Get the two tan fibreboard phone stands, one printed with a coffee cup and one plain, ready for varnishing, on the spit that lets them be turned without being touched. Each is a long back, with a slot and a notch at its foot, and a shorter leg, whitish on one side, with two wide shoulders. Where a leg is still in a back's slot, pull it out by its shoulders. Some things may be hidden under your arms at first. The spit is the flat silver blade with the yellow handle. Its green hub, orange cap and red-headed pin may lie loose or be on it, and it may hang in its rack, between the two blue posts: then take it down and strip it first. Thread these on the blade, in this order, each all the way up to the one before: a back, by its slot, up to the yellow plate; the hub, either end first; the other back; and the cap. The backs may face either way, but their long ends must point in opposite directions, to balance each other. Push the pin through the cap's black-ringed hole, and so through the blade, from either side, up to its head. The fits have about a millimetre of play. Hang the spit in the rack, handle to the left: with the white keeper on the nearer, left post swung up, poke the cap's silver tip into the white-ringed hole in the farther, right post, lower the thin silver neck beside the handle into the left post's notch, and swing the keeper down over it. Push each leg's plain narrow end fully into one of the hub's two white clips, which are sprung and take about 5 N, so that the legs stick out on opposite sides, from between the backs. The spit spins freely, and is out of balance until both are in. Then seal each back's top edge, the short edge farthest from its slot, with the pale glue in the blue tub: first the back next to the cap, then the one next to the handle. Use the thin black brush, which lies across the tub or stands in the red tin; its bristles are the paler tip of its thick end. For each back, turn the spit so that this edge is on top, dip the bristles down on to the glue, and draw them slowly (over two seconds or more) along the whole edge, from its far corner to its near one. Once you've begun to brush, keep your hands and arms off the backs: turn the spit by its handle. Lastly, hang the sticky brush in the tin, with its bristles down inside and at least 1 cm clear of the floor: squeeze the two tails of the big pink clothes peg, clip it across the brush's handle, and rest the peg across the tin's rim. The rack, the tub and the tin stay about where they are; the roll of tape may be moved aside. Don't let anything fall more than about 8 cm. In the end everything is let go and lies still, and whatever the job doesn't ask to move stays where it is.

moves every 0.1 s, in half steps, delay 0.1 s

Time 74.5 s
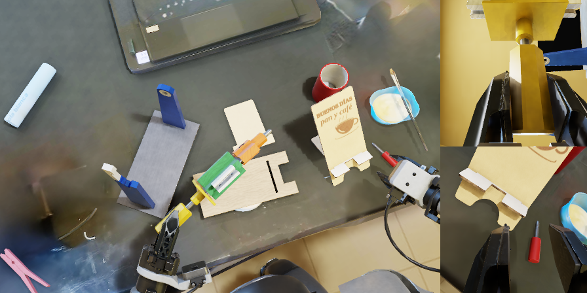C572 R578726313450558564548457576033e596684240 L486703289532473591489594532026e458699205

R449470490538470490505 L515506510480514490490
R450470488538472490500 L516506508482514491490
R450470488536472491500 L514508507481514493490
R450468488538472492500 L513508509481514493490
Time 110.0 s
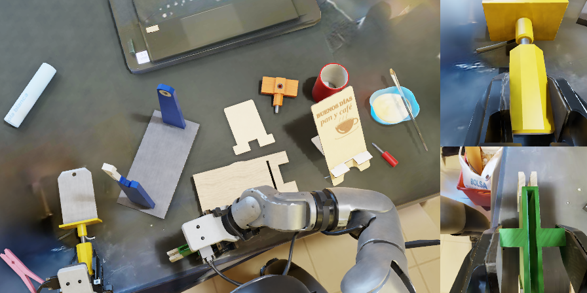C572 R490733276438574473460500592044e562697285 L439743276482544588598500519026e452689203

R499502502501502498529 L503500499498500499526
R503500504501502498525 L503498495498500499522
R503492504502500501506 L500494491500498500505
R513478506 L502488474
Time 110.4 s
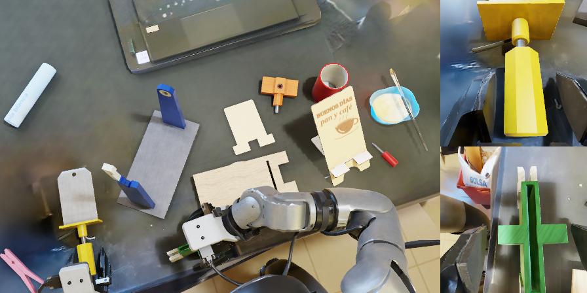C572 R491734277439575474461501592071e563697285 L440743276484545588598500518051e452688202

R521464511 L505480462
R533454514 L507466454
R538450517504500502500 L512460454504500500500
R555462521510502503500 L513452473506504496500
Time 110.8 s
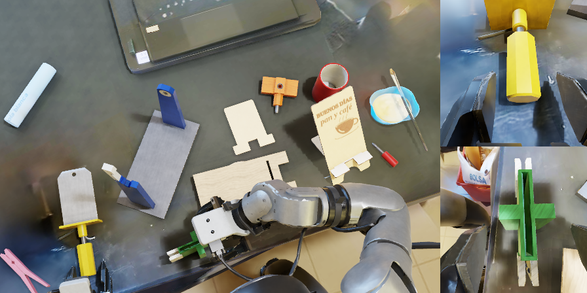C572 R497729280439576475462500592071e569694285 L441739268483546587598501518051e451683198

R564474523516504504500 L517450493508506493500
R551484519515502505500 L512460504505506494500
R545484518521500508493 L520466510504508491500
R554492522525502508493 L526466520504510491500
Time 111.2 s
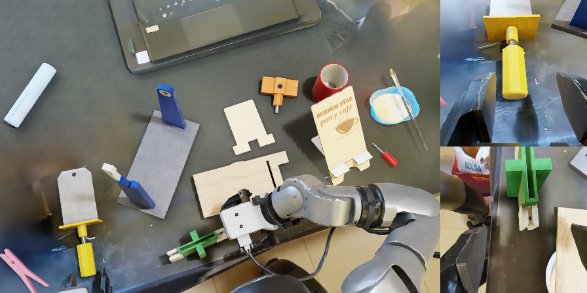C572 R509727282439577481464495593069e581688282 L444732267488544589599498514051e450677197

R566498529530504506495 L532462525505512489500
R562494533536504509493 L545464527504516487495
R560492537539504511494 L555466528505518485495
R552492535538502510500 L556470526505516485500
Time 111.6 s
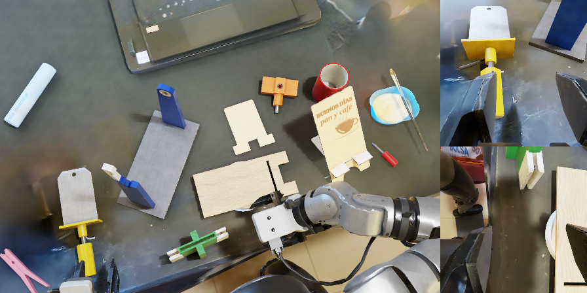C572 R523730286439579496469481593059e592680273 L451726272500541591599490504047e449674198

R546492537537502512493 L562470524505516485500
R547498539538502510493 L568470525505518485500
R552502539536502509500 L572466527508518484500
R554500545538502510493 L572462525508518484495
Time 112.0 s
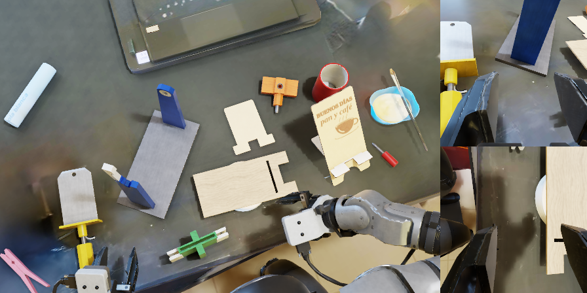C572 R534731290436576512473463589053e598672265 L462720277513536592598482493047e449674199

R560500546538504510494 L573458523506520483495
R559500543536502509500 L567458522506520483500
R561496544536502509494 L565460521506518483500e500518504
R565494544536502509494 L564460519506518483500e502522505
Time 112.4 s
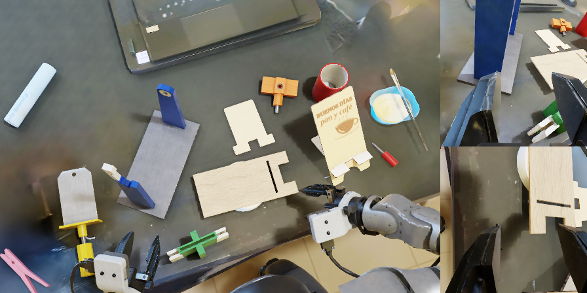C572 R544731298433568529478444580045e600669260 L474714281527530592595474481043e448676201

R563496538530502508500 L558460518505516485500
R567496536530502506494 L558462518504518487495
R575496533531504504494 L563462518505518485495
R573496528530504504500 L559466516504518487500
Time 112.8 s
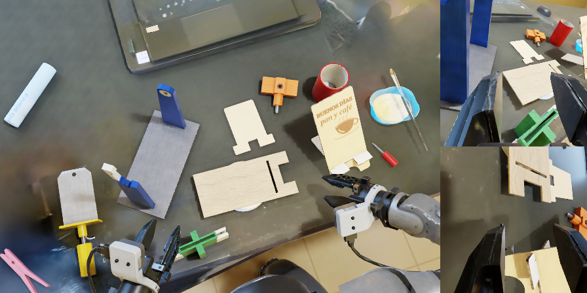C572 R554731304431559541483431570038e600671257 L482707285537524590590469471040e448679203

R576502527530506499495 L560468514504516487500
R577506525530508497495 L558470513504516487500
R571508520527510496500 L553474511503514486500
R563510513524508492495 L543478508501512489500
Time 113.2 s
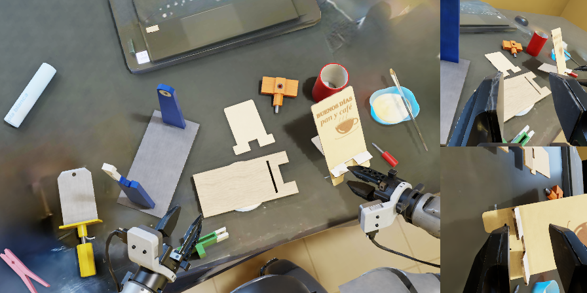C572 R565730310431548555487418556032e600675256 L492701288547517587585464461038e448684207

R554510509523508489500 L537482507501512489500
R547512508521508488500 L535482506500510491500
R539510506518506491500 L527486504500508491500
R535508506516506490500 L523488503499506493495
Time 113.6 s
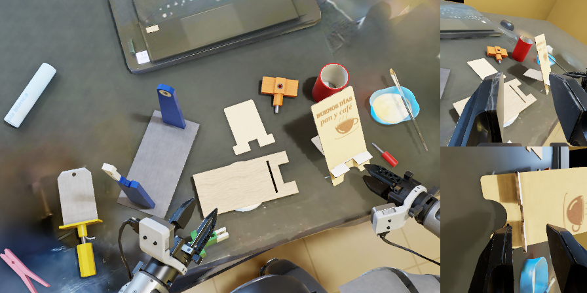C572 R572731312435542564487412545028e599679255 L498697290553513584580461455038e448687211

R530508502513504491500 L520488501501506494495
R527510500512504490500 L519488503500506496500
R528508503512504490500 L517488502500506496500
R525508499511504492500 L517490502500506496500
